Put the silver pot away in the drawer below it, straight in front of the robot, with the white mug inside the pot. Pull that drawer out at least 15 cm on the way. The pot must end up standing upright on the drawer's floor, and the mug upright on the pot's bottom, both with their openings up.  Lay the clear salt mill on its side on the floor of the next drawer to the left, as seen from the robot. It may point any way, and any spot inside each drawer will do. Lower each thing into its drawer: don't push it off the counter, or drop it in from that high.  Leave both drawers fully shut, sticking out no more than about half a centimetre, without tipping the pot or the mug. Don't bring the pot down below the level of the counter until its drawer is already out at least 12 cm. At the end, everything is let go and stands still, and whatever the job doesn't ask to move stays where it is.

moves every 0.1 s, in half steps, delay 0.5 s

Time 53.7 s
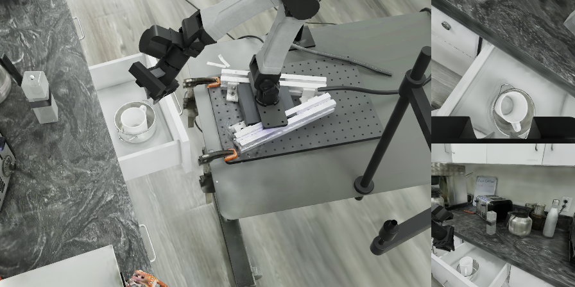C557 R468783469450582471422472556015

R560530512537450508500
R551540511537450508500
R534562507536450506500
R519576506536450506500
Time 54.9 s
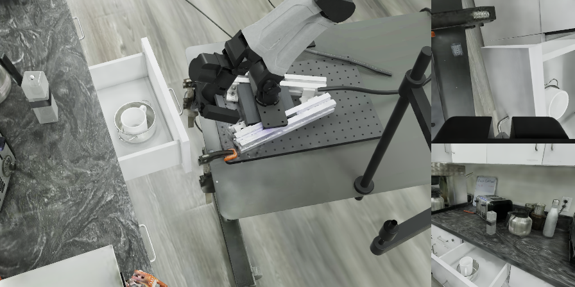C557 R491804476459590483413456478000

R483498489501492504500
R475488484498494507500
R470486483499494509500
R466482483497494510500
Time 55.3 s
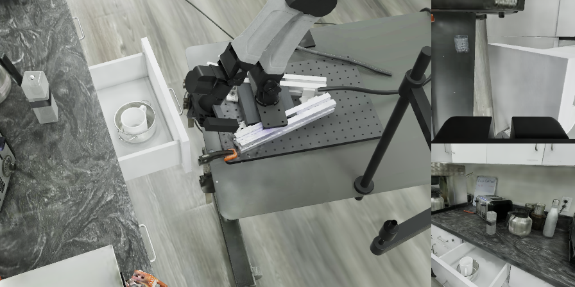C557 R488810476461591486414458470000

R466480483497494510500
R468480482497494510500
R472482482496494508500
R477484485496494508500
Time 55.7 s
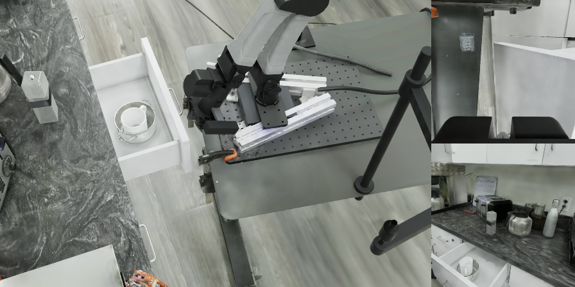C557 R487811476461591487414459469000

R482486485496494508500
R483486487496494508500
R484488487498494505500
R484488487498494505500
